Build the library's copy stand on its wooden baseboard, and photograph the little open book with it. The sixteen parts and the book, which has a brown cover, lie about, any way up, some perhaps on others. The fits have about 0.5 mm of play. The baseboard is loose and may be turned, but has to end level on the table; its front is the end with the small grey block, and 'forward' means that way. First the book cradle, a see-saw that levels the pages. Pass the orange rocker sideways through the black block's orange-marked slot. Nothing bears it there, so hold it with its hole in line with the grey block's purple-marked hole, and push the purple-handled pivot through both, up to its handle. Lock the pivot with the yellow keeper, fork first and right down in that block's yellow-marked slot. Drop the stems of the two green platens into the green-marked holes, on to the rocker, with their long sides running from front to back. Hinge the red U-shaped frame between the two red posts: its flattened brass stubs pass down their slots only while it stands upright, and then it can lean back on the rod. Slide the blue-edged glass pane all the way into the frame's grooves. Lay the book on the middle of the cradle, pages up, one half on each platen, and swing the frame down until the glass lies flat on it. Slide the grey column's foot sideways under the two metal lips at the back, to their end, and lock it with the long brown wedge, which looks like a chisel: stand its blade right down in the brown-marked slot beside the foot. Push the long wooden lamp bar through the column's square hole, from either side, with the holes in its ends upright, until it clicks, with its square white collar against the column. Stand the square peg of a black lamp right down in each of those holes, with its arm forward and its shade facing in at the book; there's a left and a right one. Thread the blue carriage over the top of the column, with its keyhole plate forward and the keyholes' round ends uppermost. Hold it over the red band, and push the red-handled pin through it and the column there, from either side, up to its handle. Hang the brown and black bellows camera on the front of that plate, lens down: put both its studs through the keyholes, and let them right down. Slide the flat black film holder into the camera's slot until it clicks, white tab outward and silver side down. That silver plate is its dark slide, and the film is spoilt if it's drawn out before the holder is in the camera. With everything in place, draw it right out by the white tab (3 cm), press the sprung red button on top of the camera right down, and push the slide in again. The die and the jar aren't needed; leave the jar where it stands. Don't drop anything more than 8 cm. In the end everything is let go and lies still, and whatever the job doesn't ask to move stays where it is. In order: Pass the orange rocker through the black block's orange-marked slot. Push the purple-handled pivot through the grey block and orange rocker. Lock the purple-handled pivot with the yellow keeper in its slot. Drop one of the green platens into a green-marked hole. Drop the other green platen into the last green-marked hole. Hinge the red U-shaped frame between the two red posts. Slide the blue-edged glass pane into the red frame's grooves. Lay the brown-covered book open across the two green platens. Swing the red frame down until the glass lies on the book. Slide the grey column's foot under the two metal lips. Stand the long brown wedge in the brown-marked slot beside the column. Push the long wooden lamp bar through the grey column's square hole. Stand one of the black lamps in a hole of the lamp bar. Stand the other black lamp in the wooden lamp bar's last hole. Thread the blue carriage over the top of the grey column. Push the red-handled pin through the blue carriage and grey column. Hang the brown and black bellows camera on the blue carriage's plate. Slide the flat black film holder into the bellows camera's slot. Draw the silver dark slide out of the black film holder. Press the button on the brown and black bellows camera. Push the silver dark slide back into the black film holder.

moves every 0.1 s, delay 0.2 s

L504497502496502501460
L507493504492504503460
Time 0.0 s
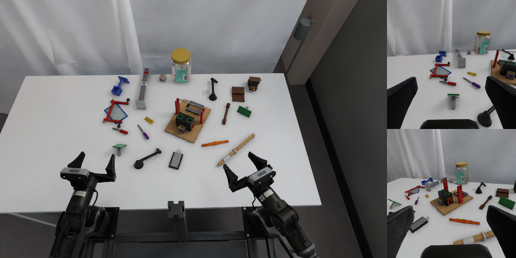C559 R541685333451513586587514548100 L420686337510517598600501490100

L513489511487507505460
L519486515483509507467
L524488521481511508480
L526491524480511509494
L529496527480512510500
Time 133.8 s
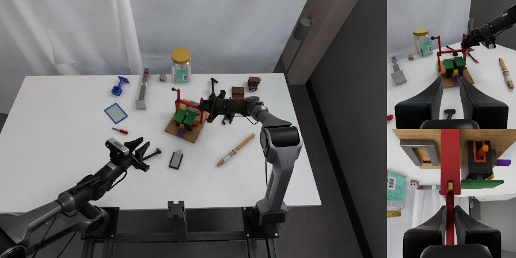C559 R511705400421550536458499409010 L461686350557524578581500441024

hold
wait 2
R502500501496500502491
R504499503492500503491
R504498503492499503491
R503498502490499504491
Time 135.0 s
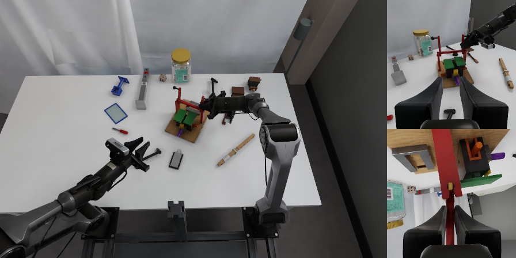C559 R511706401417549528459481411010 L461686350557524578581500441024

hold
hold
hold
R500499500499499500540 L501500509496498501540
R500499500500499500540 L502500517493496501540
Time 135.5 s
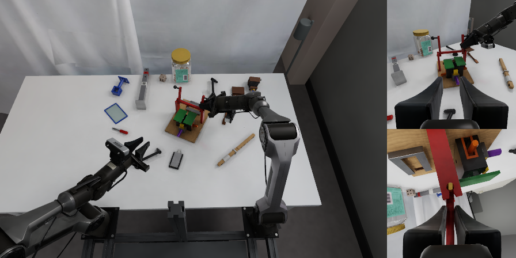C559 R511706401416548526459475412010 L461686350557524578581500441024

R500499500500499500540 L502499516493497501540
R500499499501499500540 L502499516493496500533
R501499499500499500530 L501500516493496500520
R501499499500500500515 L501500516493496500506
L500499514494496499500
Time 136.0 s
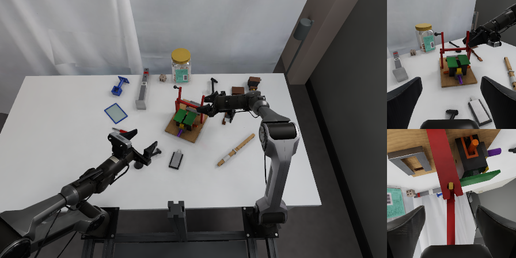C559 R511706401416548525459474412074 L461687355554530579583497444089

L500499512495497499500
L500500511495497500500
L501498510496497500500
L501498510496497500500
L500498509496498500500
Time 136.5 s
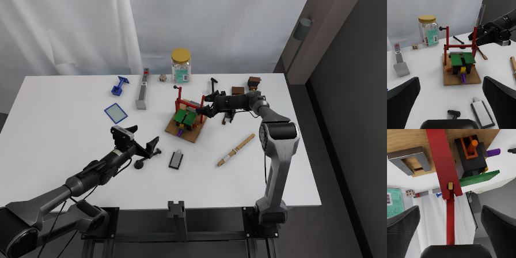C559 R511706401416548525460474412083 L461688360550537578585494448092

L500498506
L500498503
L501498502
L501497502
L501497502
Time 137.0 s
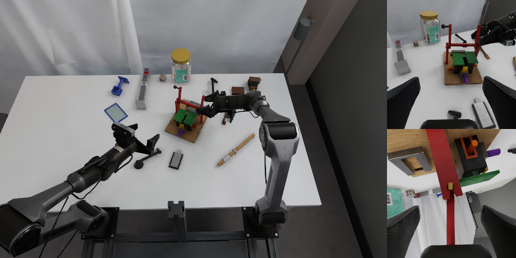C559 R511706401416548525460474412083 L461689362549540578586492450092

L501498502
L500499501
hold
R506498499 L498502515494495500500
R512496497501501499500 L496504529489491500500
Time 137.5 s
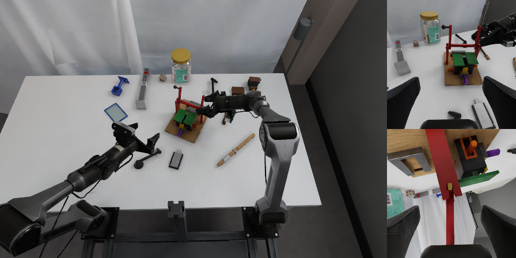C559 R511706401416548525460474412083 L461688363548540578586492450092

R511496497 L496504526490492500500
R516492494 L493508528488491500500
R521489492 L490510532486489500500
R518491492 L491508526488491500500
R518497497505498494500 L489509526488490500500
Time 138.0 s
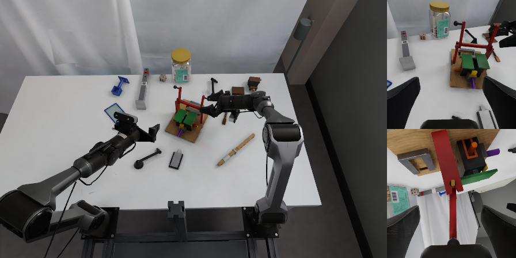C559 R516704401417548527457475413083 L459690373540550577591486461092

R518503501509499488500 L486511530486489501500
R514504502508499490500 L489509523489491500500
R516506507510500487500 L486510523488489500500
R518508509512501485500 L483512526487487500500
R515507508510501487500 L486510520490490500500
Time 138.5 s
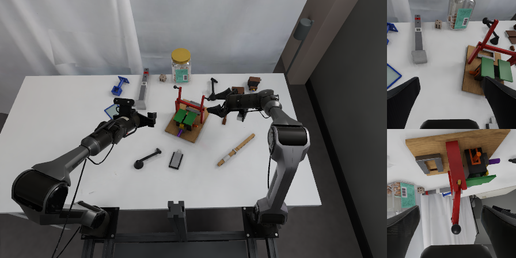C559 R524702400421553531456486411083 L454694385528564572596482478092

R517506509511501486500 L482512521489489501500
R520505510512501484500 L478513524488488501500
R516503509510500487500 L483510518491490500500
R518503510511500486500 L479512517490489501500
R521503511513500484500 L476514520488487501500
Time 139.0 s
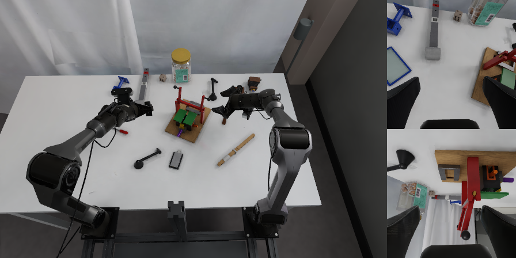C559 R531704404432561540454507411083 L448699395517575564598480498092

R517502509510500486500 L481511515491490501500
R518502510511499485500 L477513514490488501500
R520502512512499483500 L473514516489486501500
R515501509510499486500 L479510512491489501500
R517501510511499485500 L475512511490488501500
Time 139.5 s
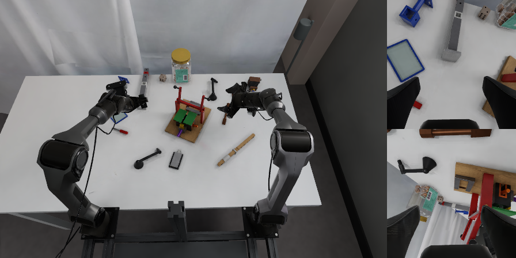C559 R537704407443566548457526413083 L439704403507584555597481517092

R519501511512498482500 L471515512489486501500
R522501513514497479500 L465518513487483502500
R523500514515496478500 L461520511486482502500
R522501514514495477500 L460520508486481502500
R521500514514495477500 L460519506487481502500
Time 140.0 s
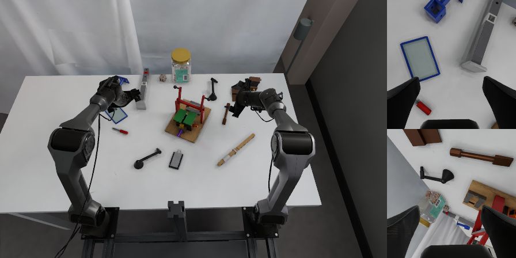C559 R546705412457569558467548419083 L428711409496591541591486540092

R520503514513494476500 L463520503488482502500
R519505513512494476500 L465521501488483502500
R517506513511493476500 L476520500492489502500
R516508513510492475500 L486518500496495502500
R515511512509491475500 L494510500
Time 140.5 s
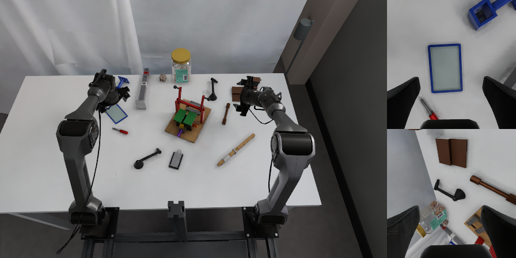C559 R555705417473569567489567427083 L413720411486597522577497563092

R514514512508491475500 L498503501
R512516511507490475500
R511516512506490475500
R509514512506490475500
R507513512506489475500
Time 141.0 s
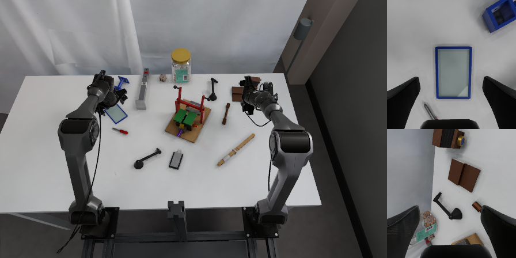C559 R561707421486567573519574436083 L410723411485597518575499566092

R506513512506489475500
R506514511506488474500
R505515510505488475500
R504515510505488475500
R504515510505487475500
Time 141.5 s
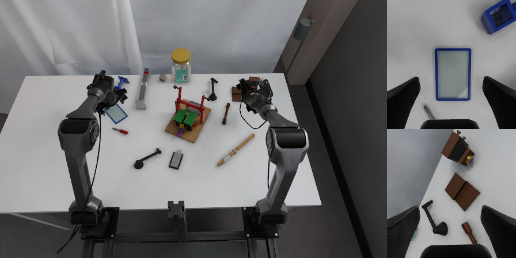C559 R564711425496564577549568446083 L410723411484597519575499566092

R503516510504487475500
R502515511504486476500
R500514510504486476500
R498513510505486476500
R496511510505486475500
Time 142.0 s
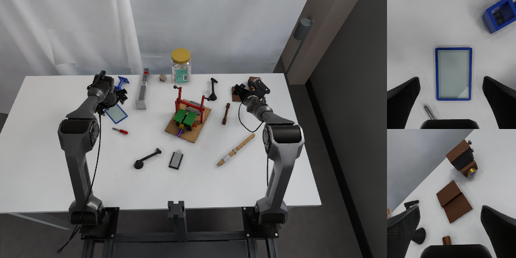C559 R567717428502561579575551459083 L410724411484597519575500566092

R494511510505486476500
R494512510505486476500
R493511509505486477500
R492511509506485477500
R491511510505486478500
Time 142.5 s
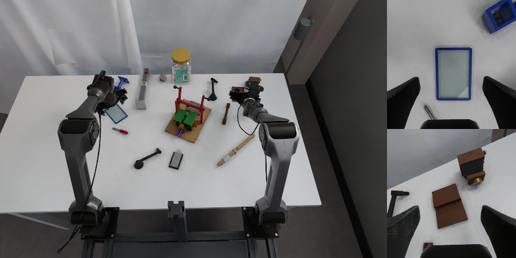C559 R566721431505556583593527476083 L410724411484597519575500566092

R491510510505488481500
R491508510505490484500
R493503509504493489500
R495501510504495494500
R496500512503497496500
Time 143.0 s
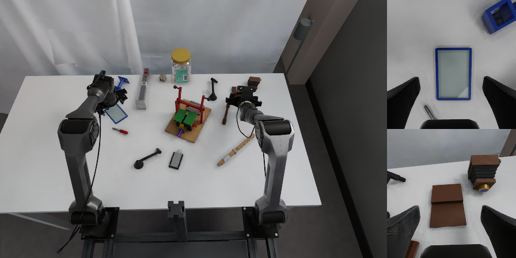C559 R564725433505552585600505492083 L410723411484597519575499566092

R497501513503498497500
R498502513503498498500
R499502510503499498500
R498500508502499498500
R498498506502499498500
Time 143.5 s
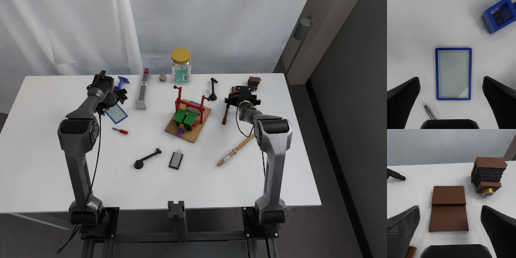C559 R563727435504551586600502494083 L410723411484597519575499566092

R498497506503499499500
R498498505
R498498505
R498498505
R498498504
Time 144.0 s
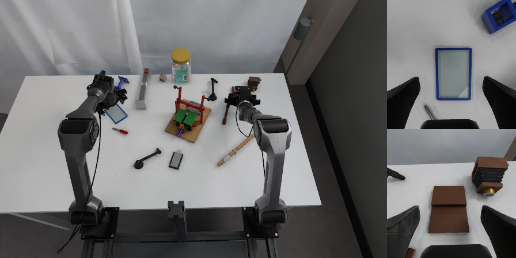C559 R563727436504551586600501495083 L410723411484597519575499566092

R499499502
hold
hold
hold
hold
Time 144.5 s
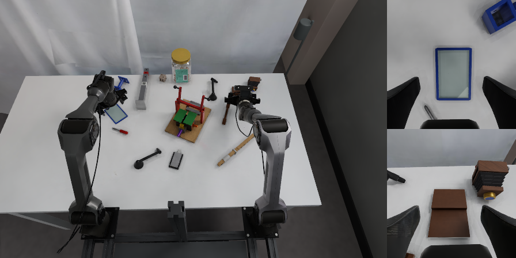C559 R563726437504549587600500495083 L410723411484597519575499566092

L501507501
L501514502
L501519503
L500523503
L500523502
L499521501
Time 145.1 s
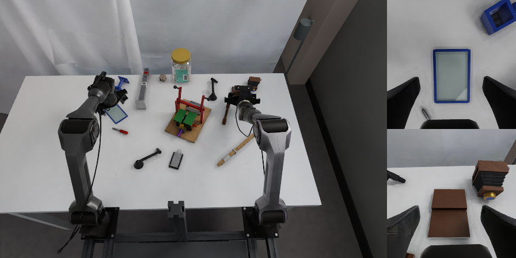C559 R563726437504549587600500495083 L410725412484596521576498566092

L498517501
L498516501
L497516501
L497516501
L496516501
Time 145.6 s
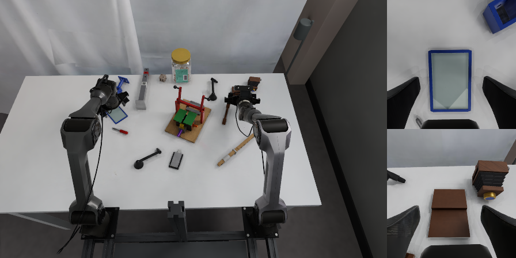C559 R563726437504549587600500495083 L410731413484597521576498565092

L496512500
L497509500
L497507499
L497507499
L497507499
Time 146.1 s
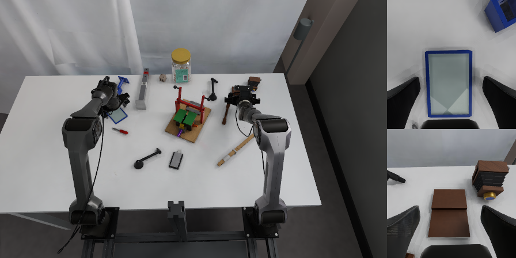C559 R563726437504549587600500495083 L410733414484597521576499565092

L497507499
L497506499
L498503500
hold
hold
hold
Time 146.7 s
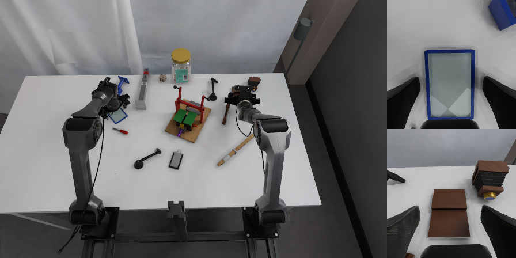C559 R563726437504549587600500495083 L410735413484597519576499565092

L501499501501500499500
L503499501
L503499501
L502499500
L502499500
L502499500
L502499500
L502499500
hold
L501499500501500499460
L500499500501500500460
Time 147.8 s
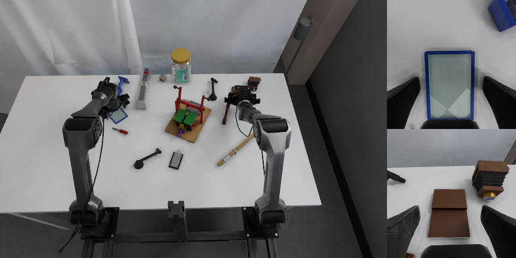C559 R563726437504549587600500495083 L410735414484597520576499565092

L500499499500500500460
L501499499500500500460
L500499499500500500460
L500499499500500500460
hold
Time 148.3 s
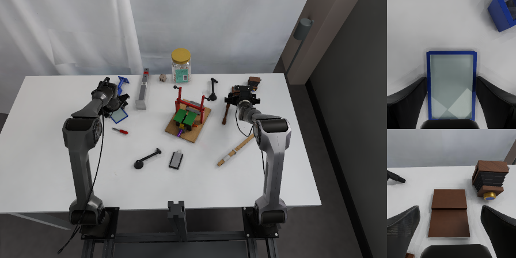C559 R563726437504549587600500495083 L410735414484597520576499565069

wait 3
L500492501
L500485501
L500473500
L500462500
L508457488503500499490
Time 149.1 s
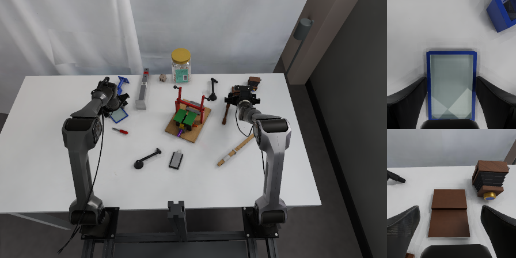C559 R563726437504549587600500495083 L410733414485597521576498565069

L516456476506499497490
L530460478512496495490
L544464488518494493490
L552467497522493491490
L553467501522494489490
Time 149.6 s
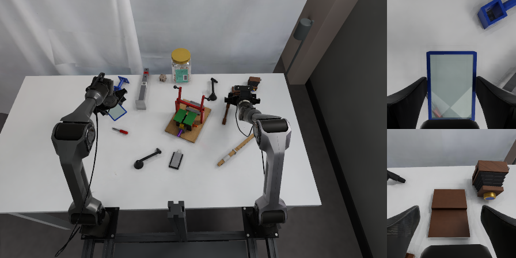C559 R563726437504549587600500495083 L415717407487595527573491568069

L548471502520496489490
L544474502517497489490
L539478502514499489490
L540480501512501489490
L542481501511503488490
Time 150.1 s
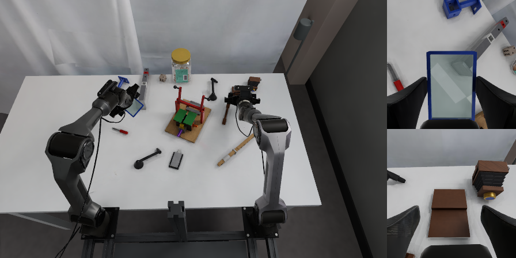C559 R563726437504549587600500495083 L435706405498586551563462568069

L545482501511503487490
L532487501508502490490
L533486501507503490490
L536484501508505489490
L544481500509506487490
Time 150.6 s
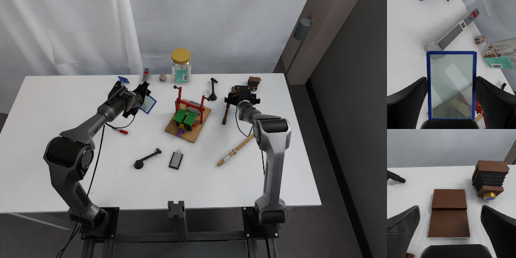C559 R563726437504549587600500495083 L450700405511578561558445560069

L533485501507505491490
L533483501508505491490
L535481500508506490490
L542478500510507488490
L545475501511507487490
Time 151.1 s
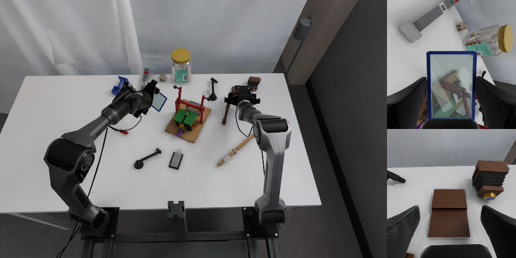C559 R563726437504549587600500495083 L463695405525570566551432553069

L545474501512506486490
L541474501511505487490
L543469503513503486490
L545465505516502484490
L544461506518499483490
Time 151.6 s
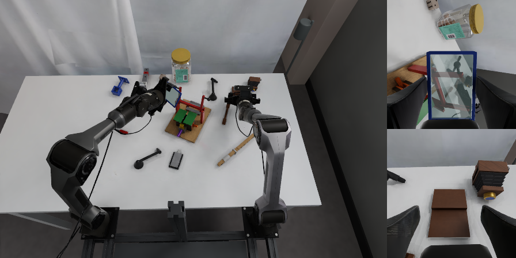C559 R563726437504549587600500495083 L480687405542555572540418540069

L541460508518496483490
L530467509515491487490
L521472511514488490490
L510482510510484494490
L505490509508482497490
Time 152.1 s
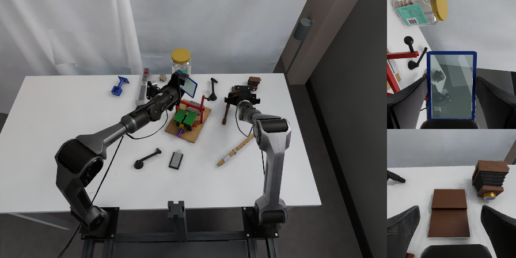C559 R563726437504549587600500495083 L496674406548529583519405523069

L501502507503480501490
L499511505500478503490
L504516507499484503490
L509516510500489503490
L512513511501494502490
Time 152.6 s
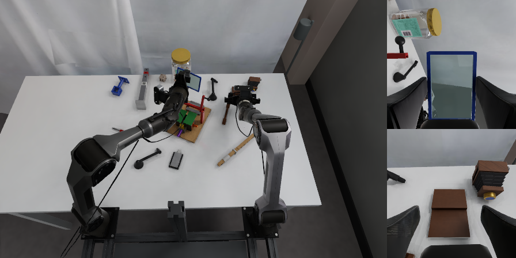C559 R563726437504549587600500495083 L498673409526523594509403521069

L512509510501496502490
L512506508
L510504506
L507504503
L506506501
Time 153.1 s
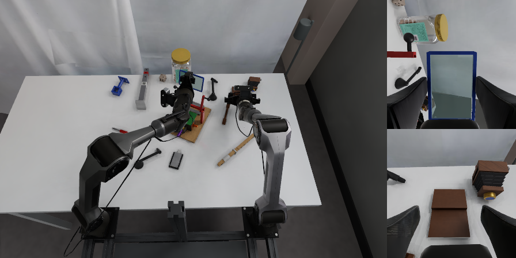C559 R563726437504549587600500495083 L500678412517524596508403523069

L505507500
L505508499
L505508499
L504507500
L504505500
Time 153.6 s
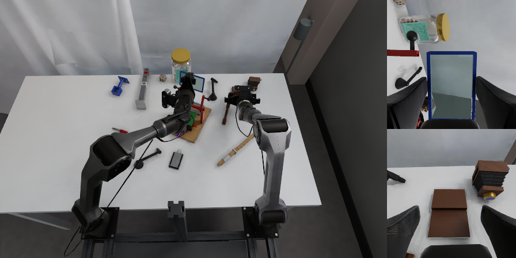C559 R563726437504549587600500495083 L501680413516524596507403523069

L504503500
L504503500
L504503500
L504502500
L503501500
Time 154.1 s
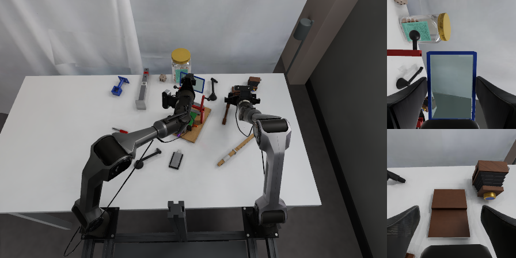C559 R563726437504549587600500495083 L501681413516524596508403523069

hold
L501498500
L500498500
L500498500
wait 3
L500500500501499499490
L500502499
L500505498
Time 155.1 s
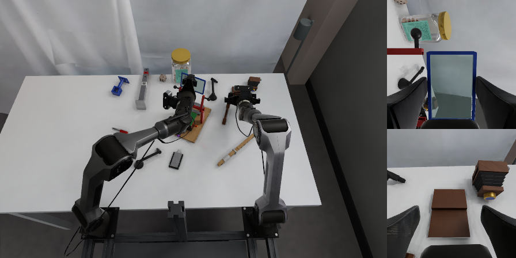C559 R563726437504549587600500495083 L502682412517523596509403522069

L500508498
L499512498
L499514498
L499512498
L499509498
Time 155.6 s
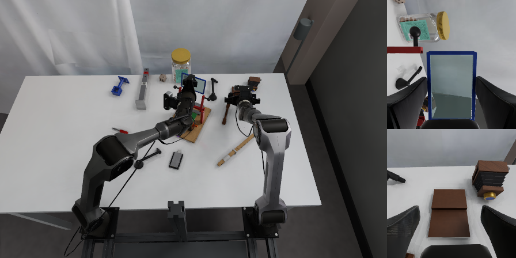C559 R563726437504549587600500495083 L502682412516521596508402520069

L498507499
L498507499
L498506499
L498506499
L498505499
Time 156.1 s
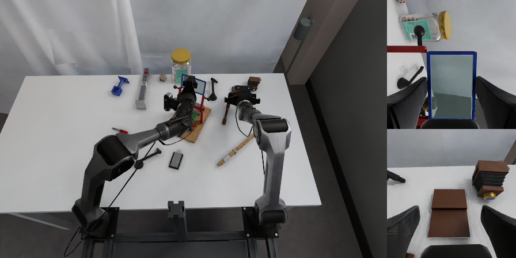C559 R563726437504549587600500495083 L502683412516521596508402520069

L499503500
hold
hold
hold
L498503501500501500490
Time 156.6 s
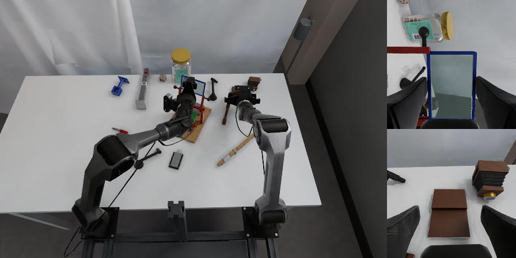C559 R563726437504549587600500495083 L502685412516522596508403521069

L497506501
L497506501
L499505500
L500506499
L500506499
L499507499
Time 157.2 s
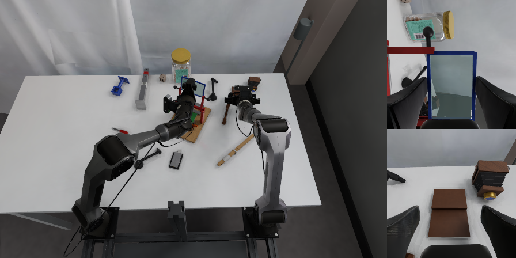C559 R563726437504549587600500495083 L502686411517522596508403521069

L499507499
L499505499
L500506498
L500507498
L500505498
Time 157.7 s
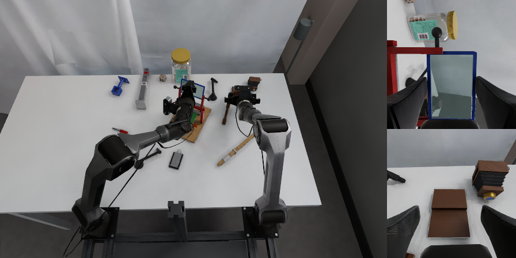C559 R563726437504549587600500495083 L501689411517522596508403521069

L500506498
L500506498
L500505498
L500506498
L500507498
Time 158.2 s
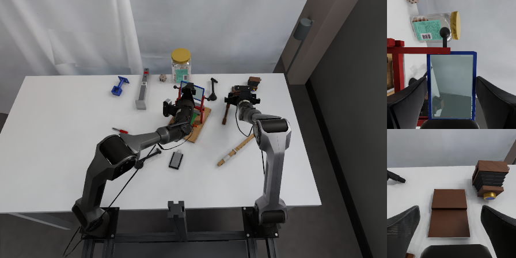C559 R563726437504549587600500495083 L501692410517523596508403521069

L500505498
L500506498
L500506498
L500505498
L500506498
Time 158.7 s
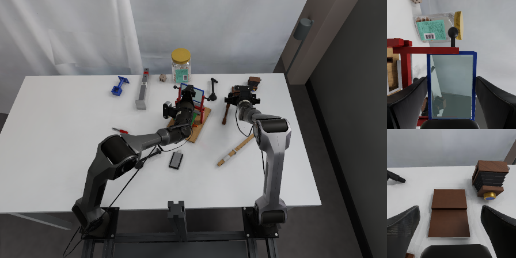C559 R563726437504549587600500495083 L501695410517523596508403521069

L499506499
L500504499
hold
hold
hold
